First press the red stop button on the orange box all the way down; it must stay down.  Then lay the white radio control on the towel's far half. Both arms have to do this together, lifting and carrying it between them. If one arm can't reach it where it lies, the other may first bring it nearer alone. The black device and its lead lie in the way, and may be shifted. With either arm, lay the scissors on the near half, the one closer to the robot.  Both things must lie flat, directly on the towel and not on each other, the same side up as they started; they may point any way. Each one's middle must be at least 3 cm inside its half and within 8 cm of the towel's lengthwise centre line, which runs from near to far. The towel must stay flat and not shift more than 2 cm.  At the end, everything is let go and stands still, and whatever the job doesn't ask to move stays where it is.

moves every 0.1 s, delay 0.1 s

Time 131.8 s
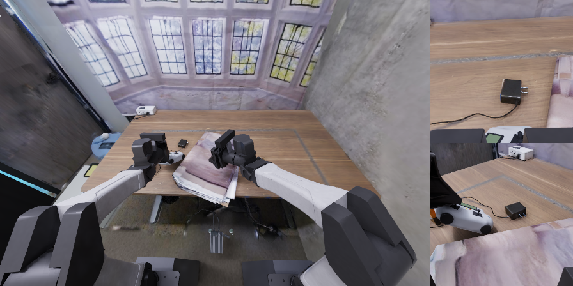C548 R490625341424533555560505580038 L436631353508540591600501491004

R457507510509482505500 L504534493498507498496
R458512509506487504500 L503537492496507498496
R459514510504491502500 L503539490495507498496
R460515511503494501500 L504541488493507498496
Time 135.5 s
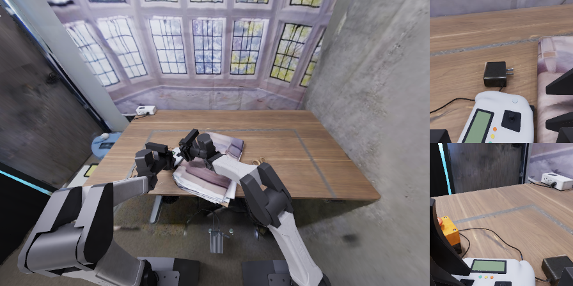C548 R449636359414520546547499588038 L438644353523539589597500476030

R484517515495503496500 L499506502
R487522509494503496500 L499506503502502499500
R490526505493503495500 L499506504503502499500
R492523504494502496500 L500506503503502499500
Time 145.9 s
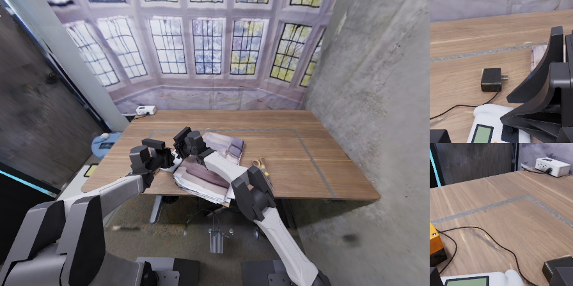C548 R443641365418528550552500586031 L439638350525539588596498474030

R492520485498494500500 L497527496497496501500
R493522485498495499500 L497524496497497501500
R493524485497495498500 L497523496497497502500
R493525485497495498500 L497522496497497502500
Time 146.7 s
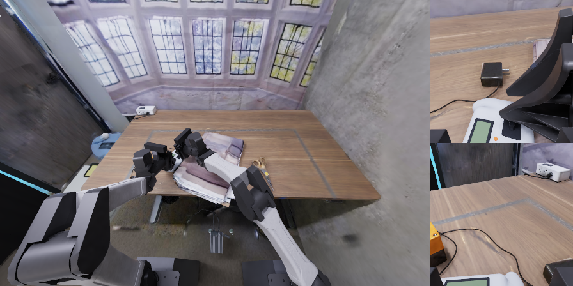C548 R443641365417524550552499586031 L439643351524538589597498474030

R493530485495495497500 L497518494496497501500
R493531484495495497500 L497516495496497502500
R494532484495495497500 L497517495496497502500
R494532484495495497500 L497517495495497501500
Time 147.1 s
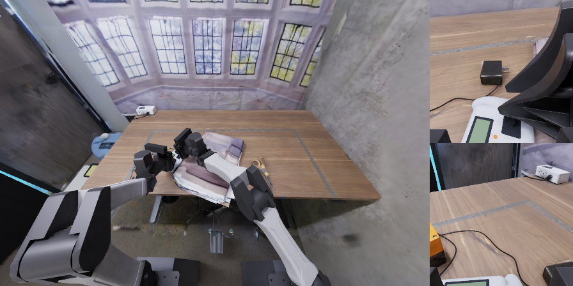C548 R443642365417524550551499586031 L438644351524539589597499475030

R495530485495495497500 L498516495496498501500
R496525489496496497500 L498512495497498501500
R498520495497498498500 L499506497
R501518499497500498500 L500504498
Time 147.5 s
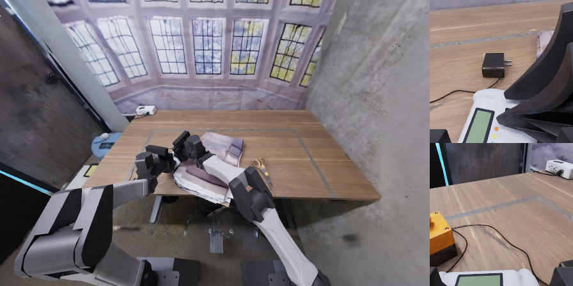C548 R441644361415526546547500588031 L438646350522540589597499477030

R503516501498501498500 L499504498
R503509501 L500504498
R503506501 L500504498
R503505501 L500504498
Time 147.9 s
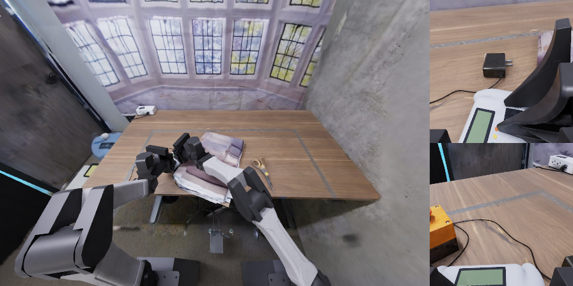C548 R441647361415527545547501588031 L438647350521540589597499477030

R503505501 L500504498
R503505501 L500504498
R503505501 L500504498
R503505501 L500504498
R503505501 L500504498
R502505500 L500504498
R502505500 L500503498
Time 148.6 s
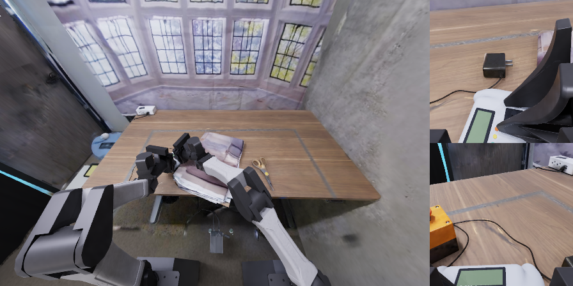C548 R441647361415526545547500588031 L438647350521540589597499477030

R502505500 L500503498
R502505500 L500503498
R501504499 L500503498
R501505499 L500503498
R501505499 L500503498
R502504500 L500503498
R502504500 L500503498
R500503498 L500503499
R498502497 L500502499
R498502497498500499468 L500502499498500500470
R499502498498500499468 L500502499498500500470
R501502500499501499482 L500503499498500500483
R499502497498499499494 L501504498
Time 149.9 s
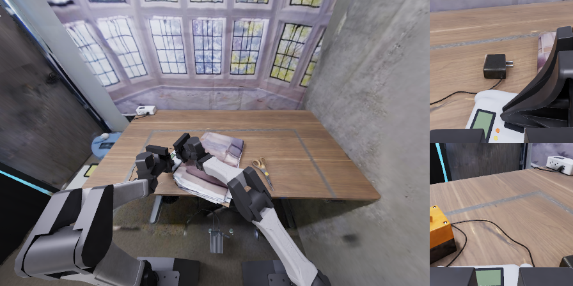C548 R441647362415526546548500588005 L438646350521540589597499477004

R499502497498499499494 L501504498
R499502496498499499494 L501504498
R498500497 L500502499
R498498497 L500501499
R498496498 L500500499
R498494498 L499499499
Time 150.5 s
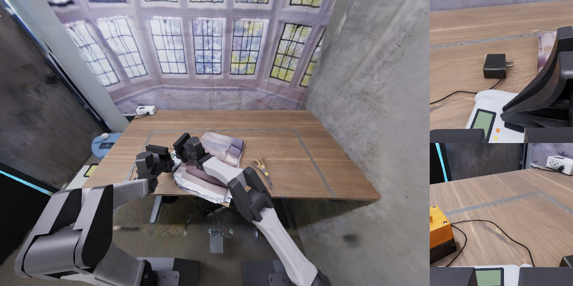C548 R441647362416527546548500588005 L438646350521541589597499477004

R498492498 L499497499
R497490498 L499496499
R497488498 L498495499
R496487498 L498493499
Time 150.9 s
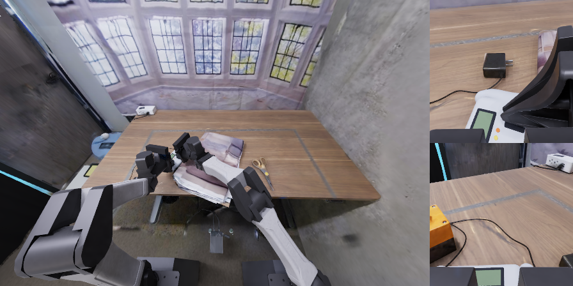C548 R441647362416528546548501587005 L438646350521541588597499477004

R496487498 L498492499
R495486499 L498491499
R495486499 L498491499
R495486499 L499491499
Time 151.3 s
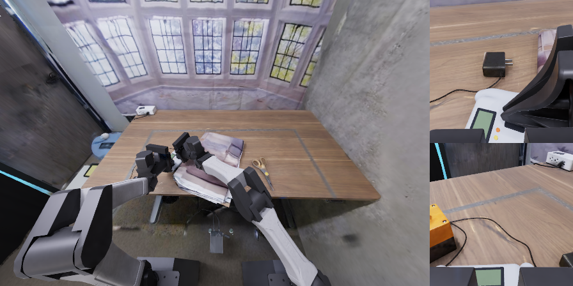C548 R441647362416529546549501587005 L438646350522542588597498477004

R495486499 L499491500
R495486499 L500491500
R495486499 L500491500
R496486500502499502494 L500492501
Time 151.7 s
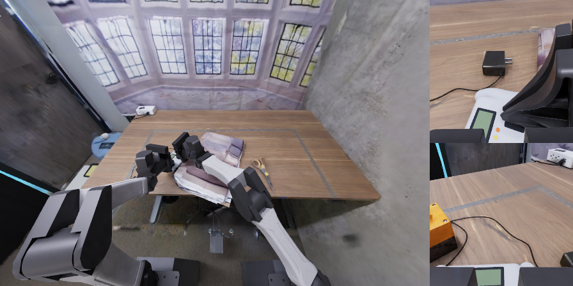C548 R441647361417531545548502588005 L438646350521544587597498477004

R496487501502499503495 L500492502
R496487502503499503494 L500492503503501500496
R497487502503499503494 L500492503503501500496
R497487503503500503494 L500492503503501500496
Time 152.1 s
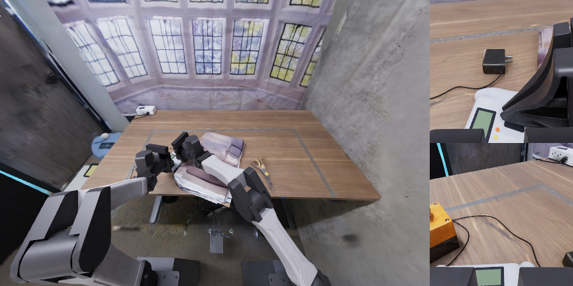C548 R441647361416532545548502588005 L438646349521544587597498477004

R497487503503500503494 L500493504503501500496
R497488503503500503494 L500493504503501500496
R497488503503500503494 L500493504503501500496
R497488503503500503494 L500493504503501500496
R497488503503500503494 L500493504503501500496
R497488503503500503494 L500493504503501500496
R498489503503500503495 L500493504503500500496
R498489503503500503494 L500493504503500500496
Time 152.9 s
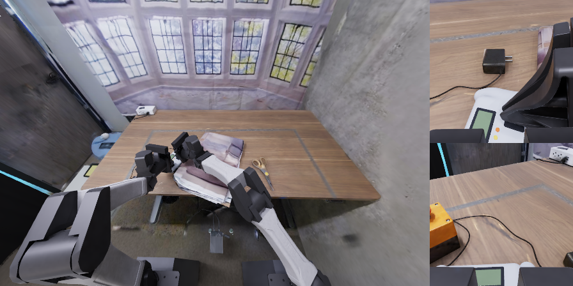C548 R441647361416532545548502588005 L438646349522544587597498477004

R498489503503500503494 L500494504503500500496
R498489503503500502494 L500494503
R498489503503500502494 L500494503
R498489503503500502494 L500494503
R498490503503500502494 L500494503
R498490503503500502494 L501494503
R499491503 L501495503
R499493502 L501496503
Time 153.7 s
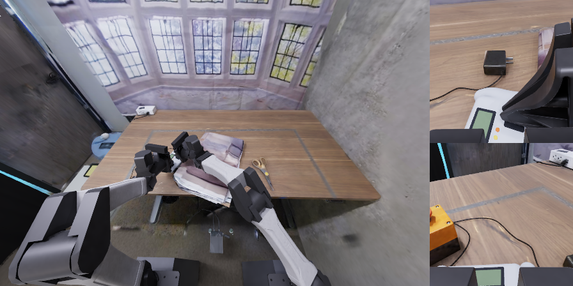C548 R440646361416530545548502588005 L437645349521543588597498477004

R499494501 L501498502
R500495501 L501498502
R500496501 L501499501
R500496500
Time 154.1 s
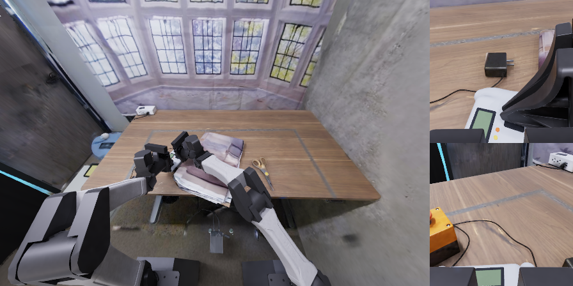C548 R440645361416529545548501588005 L437645350521543588597499477004

R500497500
R500497500
R500497500
R500497500
hold
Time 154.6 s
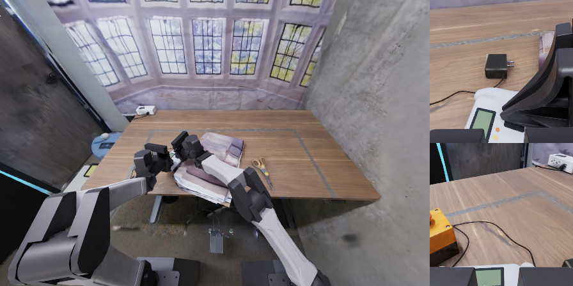C548 R440645362416529546548501588005 L437644350521542588597499477004

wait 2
R499497498 L500500499
R498495497 L501498500
R498491498 L501495499
R498488497 L500492500
R499485497 L500489499
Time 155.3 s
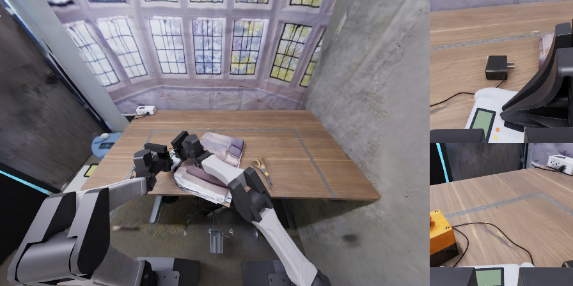C548 R440643362416528546548500588005 L437643350521541589597499477004

R500484497 L500488499
R500484496 L501487498
R501483495 L502486498497501500496
R502483495497500498494 L502485497497501500496
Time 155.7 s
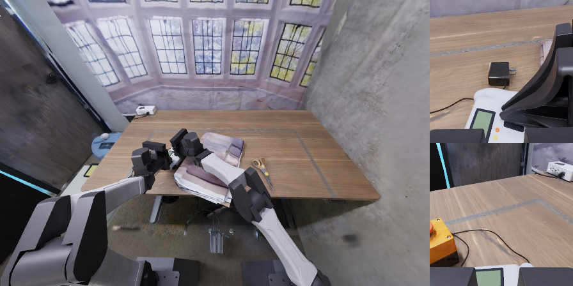C548 R439639362415526546547500588005 L436639351520540589598500478004

R503483494497500498494 L502485497497501500496
R503483494497500498494 L503484497497501499496
R504483494497501498495 L503484497497501499496
R504484494497501498494 L503484497
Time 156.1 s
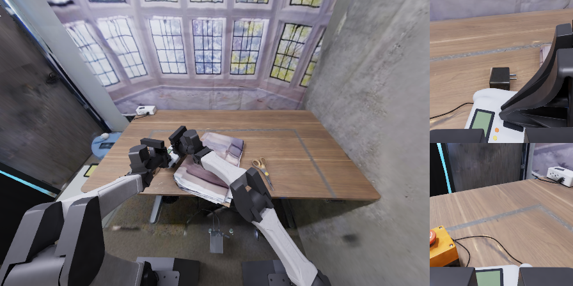C548 R438635363415526546547500588005 L436635351520540589598500478004

R504484494496501497494 L503484497
R504485494496501497495 L503485497
R504487494496501497494 L503486497
R504491494496501497494 L503489497
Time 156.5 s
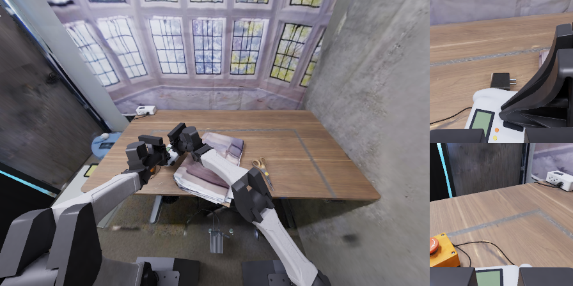C548 R438630363415525546547499588005 L436631351520540589598500478004

R504493494496501497494 L504492497497501500496
R504495494496501497494 L504494497
R504497494496501497495 L503495497
R504498494497501497494 L504497497
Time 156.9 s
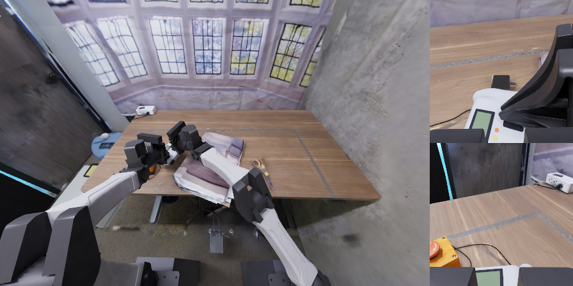C548 R438629363415526545547500588005 L436629351520541589598500478004

R504498494497501498494 L504497497
R504498494497501498494 L503497498
R504498495497501498495 L503497498
R504499496497501498495 L503497499
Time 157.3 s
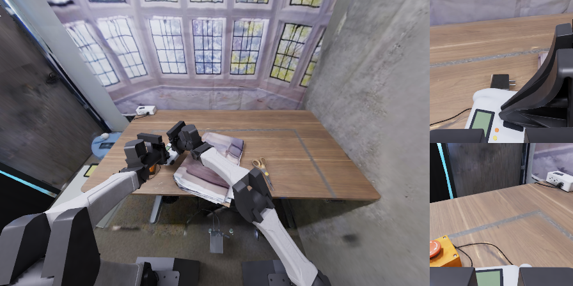C548 R439629362415527546547500588005 L436629350521541589597499478004

R502501496 L502499499
R501503496 L501502500
R500504497 L499503500
R499504497 L499503500
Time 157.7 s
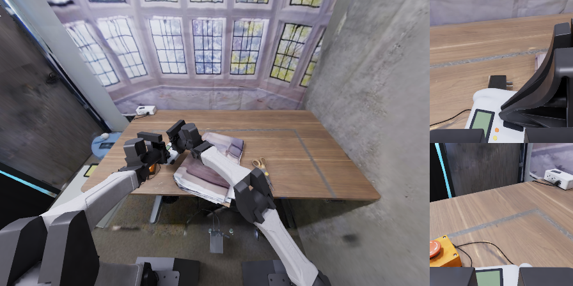C548 R440628362416529546548501588005 L437628350522542588597499477004

R499503498 L499502501
R499503498 L499502501
R499502498 L498502501
R499501498 L498501501
R498501499 L498501502
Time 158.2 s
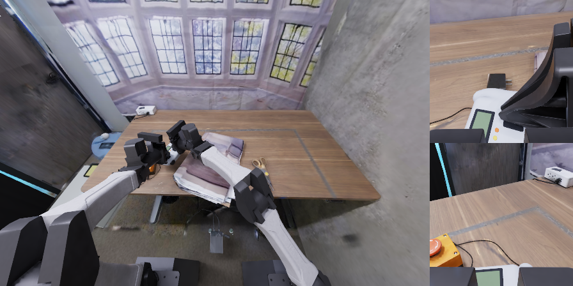C548 R440629362416529546548501587005 L437628350522543588597498477004

R498501499 L498501502
L498500502
L498500502
L498500502
L499500502
L499500502
L499500502
L499500501
R500500499 L500500501
R501500499 L502500501
R505500500 L506501502
R509500501500501500495 L510501503501502500496
R515499503 L516500505
R520498505501502501494 L520499507501503500496
R524495507502503501494 L525497510502503500496
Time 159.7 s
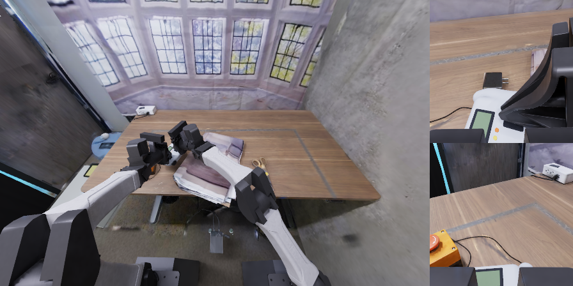C548 R443631362417531547550502587005 L441630350523544587597499475005

R528492510502503502495 L528495512502504499496
R531489512503504502494 L531493514503504499496
R534487513504504503495 L533492515503504499496
R536488513504504503495 L536492515503504499496
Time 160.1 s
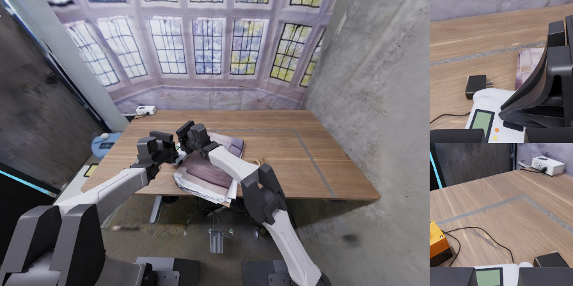C548 R455631364421533552555502583005 L451631353528545585595499469005

R537488513504504503495 L536493516503504498496
R536489513504503503494 L536494516502504498496
R536489512504503503494 L536494515502504498496
R536490512504503503495 L536494515502503498496
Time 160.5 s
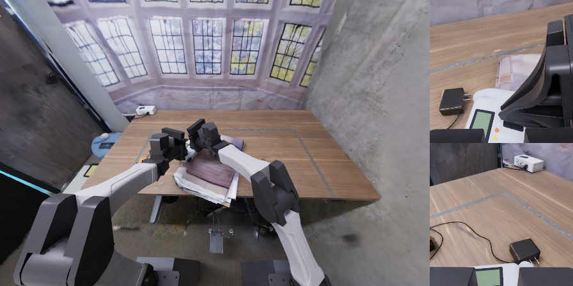C548 R467631368425532557561502579005 L463630357534544583593500462005

R535490511504502502494 L536495514502503498496
R535491511504502502495 L535496514501503498496
R535492510504502502495 L535497513501503498496
R536493509504502502495 L536498513500503498496
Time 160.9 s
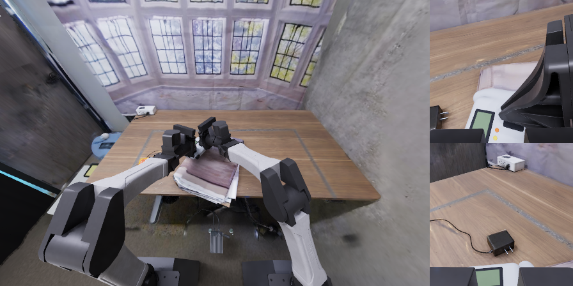C548 R479630372429532563567502575005 L474629361539543582590501457005

R536493509504501502495 L536498512500503498496
R535494509503501502494 L535498512499503498496
R534494508503500501495 L534499511499503498496
R531496506503500501495 L532501509498503498496
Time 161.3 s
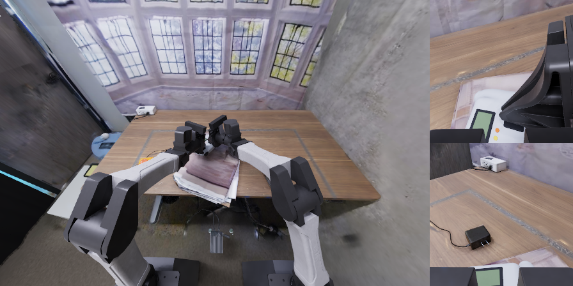C548 R490629376432531567571502571005 L484628365543541580588501452005

R529498504502500501494 L530502507498503498496
R525500503 L526504506497502498496
R521501502502499501495 L522506505497501499496
R517503501 L518508504497501499496
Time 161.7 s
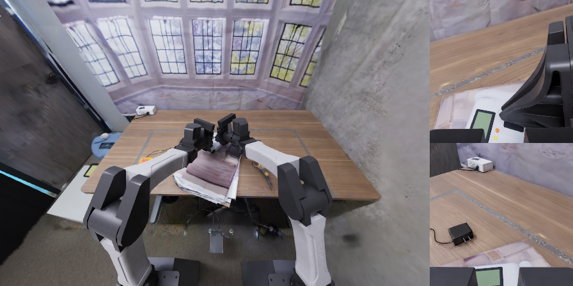C548 R499629378435530570574502568005 L493628368547541579586501449005

R514505500502498501495 L515510502497501499496
R509507499502497501495 L511512501497500499496
R506508498502497500495 L508513501497500499496
R503508498503496500495 L505513500
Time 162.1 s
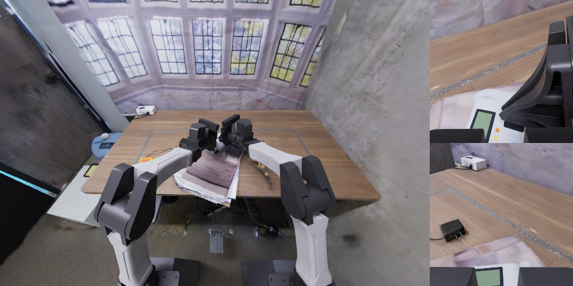C548 R503631379437531571575502566005 L497631368548542577585501447005

R501509499503496501495 L504513501
R500509499503496501495 L503514501
R500511499503496501495 L502516501
R500510499502496501495 L502515501
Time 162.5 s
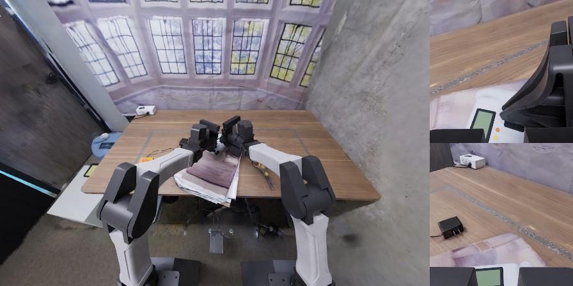C548 R504632379437530571575502566005 L497632369548542577585501447005

R499513499502496501495 L501517500
R498515498501495501495 L500519500
R497516498501495501495 L500520499
R497517497500495500494 L500521498498498499496
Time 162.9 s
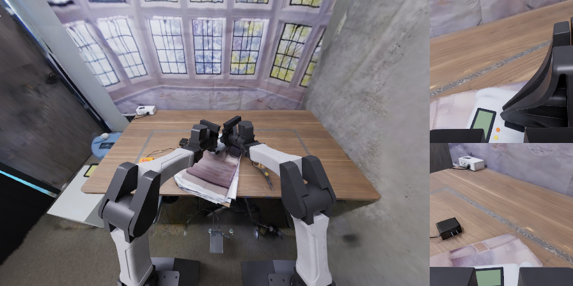C548 R504632379437529572575501566005 L498632369548541577584501447004

R496517497500495500495 L499521497497498499496
R496518496500495500495 L499521497497498499496
R495518496499495501495 L499521496496498499496
R495518496499495501495 L499521496496498500496
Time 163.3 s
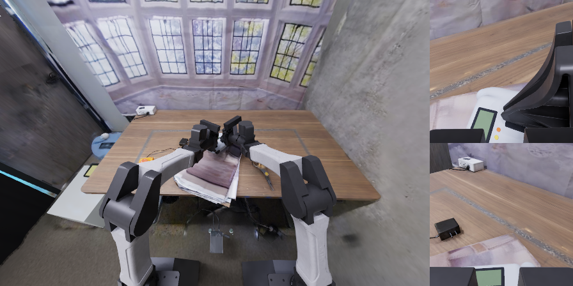C548 R505632380437528572575500566005 L498632370549540578585501447004

R495517496498495501495 L499521496496499500496
R495516496498496500495 L498519496496499500496
R495513496498496500495 L498516496497499500496
R496507497 L499510497
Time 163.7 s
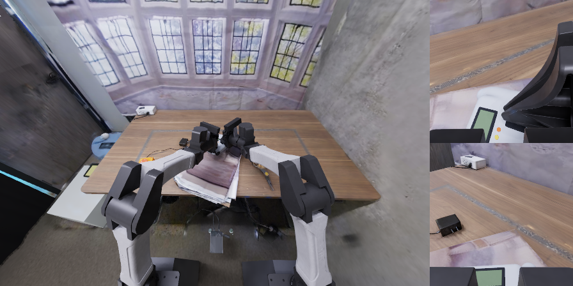C548 R504636379435529571574501567005 L498636369548541577585499447004

R496502498 L499505498
R496502498 L499504498
R497502498 L499504498
R497501498 L499504498
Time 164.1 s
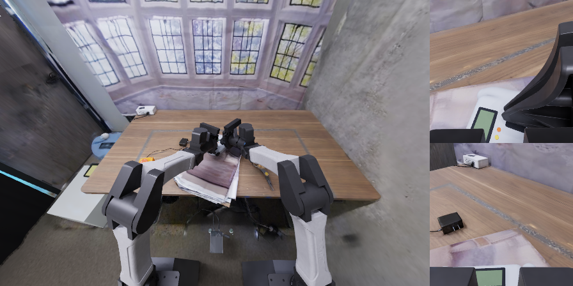C548 R504636379434529570573501568005 L498636369548541578585499448004

R497501498 L500504498
R497501498 L500504498
R498501499 L500504498
R498501499 L500504498
R498501499 L500503498
R498501499 L500503498
R498500499 L500503498
R498500499 L500503498
L500503498
L500502498
L500502499
L500502498
L500502499
L500502499
L500502499
L500502499
R499500499500500500525 L500502499499500500526
R499500500500500500525 L500502499499500500526
R499500500500500500521 L500502499499500500522
R508501506501505499500
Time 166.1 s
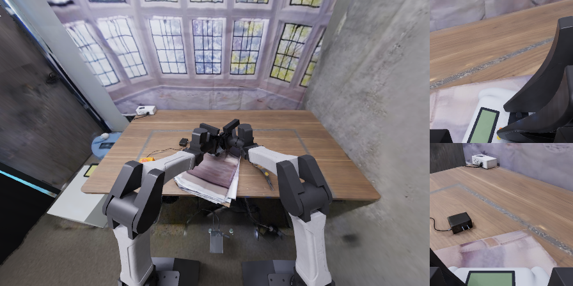C548 R501636377431528566570502572030 L497637370546541578586500450031

R509501506500505499500 L503500498
R509501506500505499500 L503500498
R509501506500505499500 L503500498
R508490506503505500500 L502489498502501499500
R508479506506505501500 L502478498505501498500
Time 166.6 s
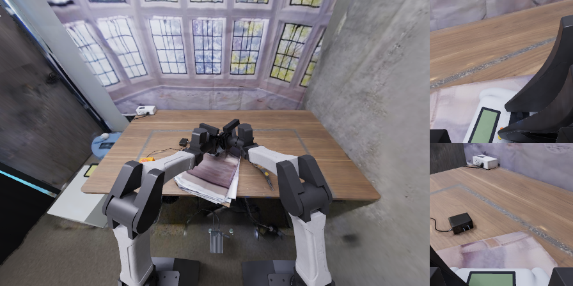C548 R501636377431528567570502572030 L497637369546542578586500449030

R508466506509505501500 L502466498508501497500
R508453505512504502500 L502454498510501496500
R511445503514505502500 L500445497513501495500
R515440501515505502500 L498435497516501494500
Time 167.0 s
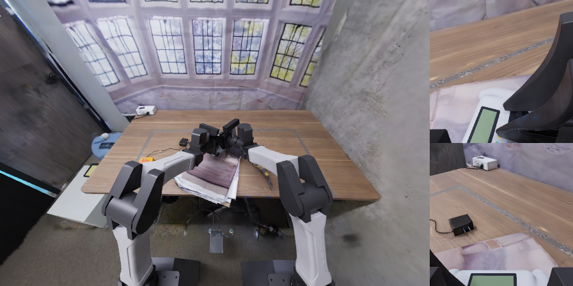C548 R500632377430526567569502572029 L497637368546542578586500449030

R530455493509509499500 L484433494515501494500
R545478487500512496500 L471431493515500495500
R548498488495513494500 L472433496514500495500
R553513487490515492508 L463439497513499496500
